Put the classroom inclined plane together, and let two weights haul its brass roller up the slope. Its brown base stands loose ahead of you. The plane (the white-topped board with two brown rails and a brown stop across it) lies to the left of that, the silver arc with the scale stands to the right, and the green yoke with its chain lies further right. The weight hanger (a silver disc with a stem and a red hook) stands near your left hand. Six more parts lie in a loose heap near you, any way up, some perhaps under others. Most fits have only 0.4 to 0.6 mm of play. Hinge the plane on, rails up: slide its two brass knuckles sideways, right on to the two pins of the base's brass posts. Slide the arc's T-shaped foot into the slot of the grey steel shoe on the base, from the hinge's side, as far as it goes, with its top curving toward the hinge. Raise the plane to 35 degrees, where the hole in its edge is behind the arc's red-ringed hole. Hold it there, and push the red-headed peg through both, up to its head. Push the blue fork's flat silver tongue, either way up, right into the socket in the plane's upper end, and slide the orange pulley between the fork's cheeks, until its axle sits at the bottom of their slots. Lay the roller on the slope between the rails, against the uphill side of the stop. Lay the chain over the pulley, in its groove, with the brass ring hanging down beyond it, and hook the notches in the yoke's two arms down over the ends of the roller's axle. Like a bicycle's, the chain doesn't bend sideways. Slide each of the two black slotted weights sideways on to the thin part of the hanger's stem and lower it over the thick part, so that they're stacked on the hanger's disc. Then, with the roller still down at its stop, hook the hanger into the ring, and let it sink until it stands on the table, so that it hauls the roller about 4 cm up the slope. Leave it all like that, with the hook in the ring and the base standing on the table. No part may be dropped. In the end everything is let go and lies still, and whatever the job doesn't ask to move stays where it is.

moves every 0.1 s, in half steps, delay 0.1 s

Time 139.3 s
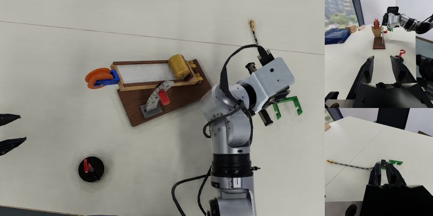C570 R560658320580548535540500408010e528644260 L442643297590523536537499407036e415602257

R498464512500492502490
R497428525500486500490
R494404533500478500490
R490404532498474500490e489464544
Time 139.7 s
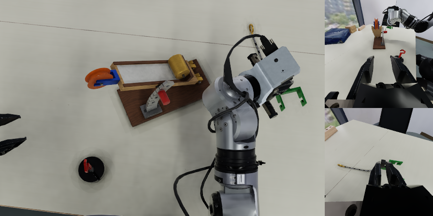C570 R560650323578548539544501410010e528642263 L442643297590523536537499407036e415602257

R476412533496460501490e485464540
R466420535494450499490
R456434538496440497490
R445446539496434499490
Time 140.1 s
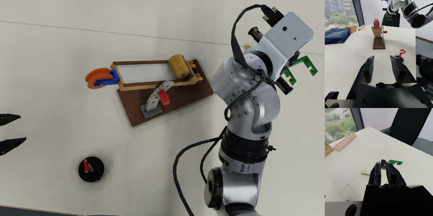C570 R556633330568548556564500423010e528636270 L442643297590523536537499407036e415602257

R440454538498432500490
R438456538498432500490
R434458539498432500490
R434462537496432501490
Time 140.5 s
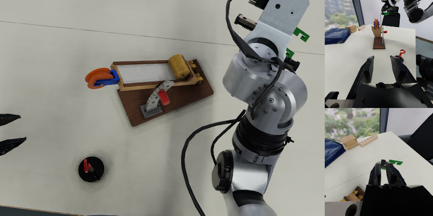C570 R546622337539547579590499457010e532629275 L442643297590523536537499407036e415602257

R428472535496430501490
R421478532496430501490
R409486530496430501490
R405490528496432502490
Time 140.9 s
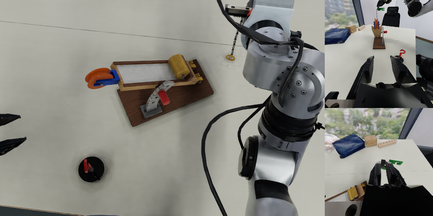C570 R537617342510548587599497490010e539622277 L442643297590523536537499407036e415602257

R402498523496432502490e550448496
R398502521496434502490e536446499
R390506508496438502490
R376504496497442504490
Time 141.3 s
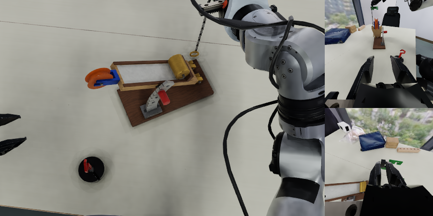C570 R520617346475550583595496531010e547613277 L442643297590523536537499407036e415602257

R382498479499456504490
R385494466501466506490
R385490456501474506490
R387484452503476506490
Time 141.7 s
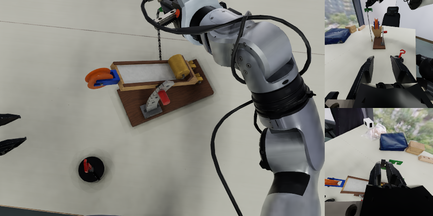C570 R498619341454552572583497556010e542611279 L442643297590523536537499407036e415602257

R389484452501478506490
R393480455503480506490
R395482451501480506490
R400486446499480506490
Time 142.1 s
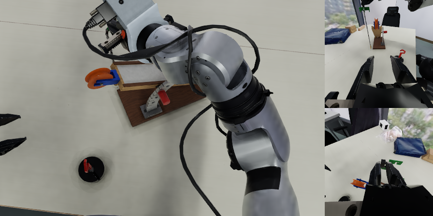C570 R477618332443551564574497568010e532614281 L442643297590523536537499407036e415602257

R436490438499486506490
R467490434499492504490e483518496
R497486432499496506490e499524494
R507488431497498506490
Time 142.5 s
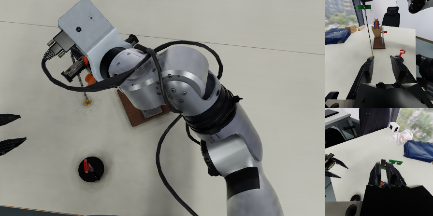C570 R467617322438550561568496573010e524616281 L442643297590523536537499407036e415602257

R504492449497498506490
R503488475497498506490
R504492498
R502496502497502504490
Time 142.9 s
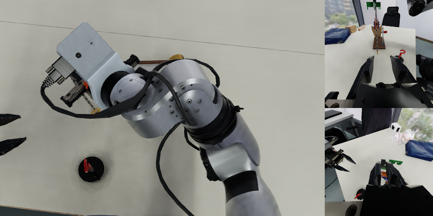C570 R467617314437550560567495574010e524619280 L442643297590524536537499407036e415602257

R502494504497502504490
R502494504497502506490
R500496502497500504490
hold
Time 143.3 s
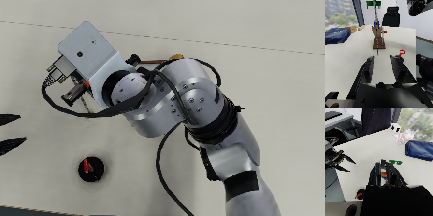C570 R467616314437549560567496574010e524619280 L442643297590524536537499407036e415602257

hold
hold
hold
hold
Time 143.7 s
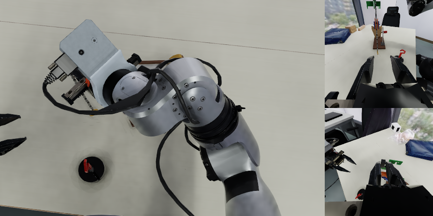C570 R467616314437549560568498574010e524619280 L442643297590524536537499407036e415602257

hold
hold
hold
R515504506497508504490
R532510512495516509490
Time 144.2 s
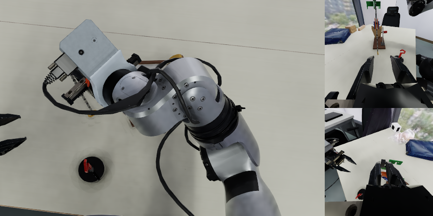C570 R468616314437549560568498574010e525620280 L442643297590524536537499407036e415602257

R542514517492520513490
R544514516492520513490e543520490
R549516518490516519490e551524485
R553524519487512524490
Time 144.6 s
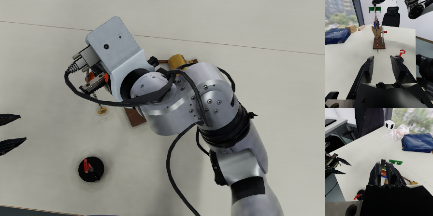C570 R475619318441548565576506565010e529624278 L442643297590524536537499407036e415602257

R551528520484504532490
R560526529486504534490
R564528528488502534490
R562530526488502532490
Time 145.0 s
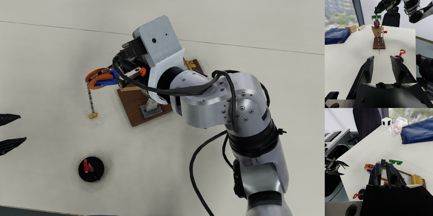C570 R485625321434544561575528560010e538630273 L442643297590524536537499407036e415602257

R562530526489502528490
R558532527489502526490
R539522519494502515490
R532520516496500513490
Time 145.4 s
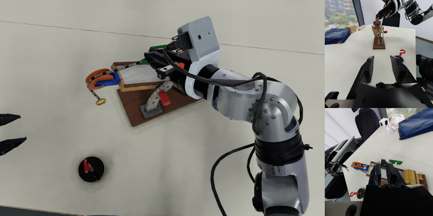C570 R495631325429538559570544556010e545633268 L442643297590524536537499407036e415602257

R530518512498500512490
R536524514495502511490
R523520509495500509490
R519516508497498506490
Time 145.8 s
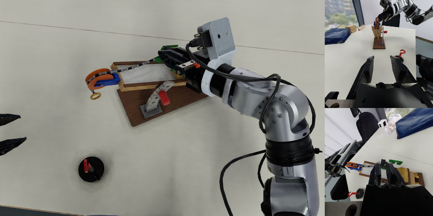C570 R500634328427534559567551554010e548633265 L442643297590524536537499407036e415602257

R519516506499500504490
R517514504499500504490
R514512502
R514512502499500504490
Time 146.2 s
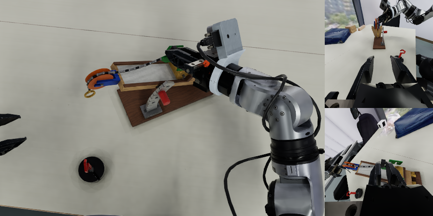C570 R503637329425532558565554553010e550633265 L442643297590524536537499407036e415602257

R514514502
R512510502498500502490
R508506501
R504504499
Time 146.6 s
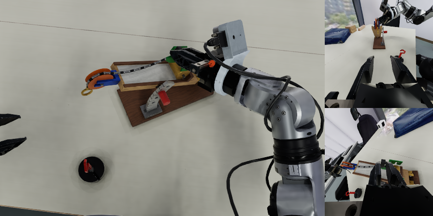C570 R505638330425532558564556553010e550633264 L442643297590524536537499407036e415602257

hold
hold
hold
hold
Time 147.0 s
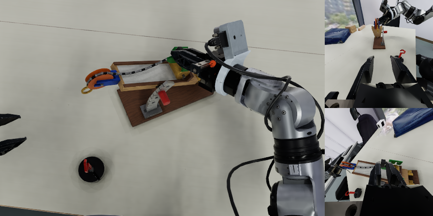C570 R505639330425532558564556552010e551633264 L442643297590524536537499407036e415602257

hold
hold
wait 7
R500500498500502502490
R500500498500504502490
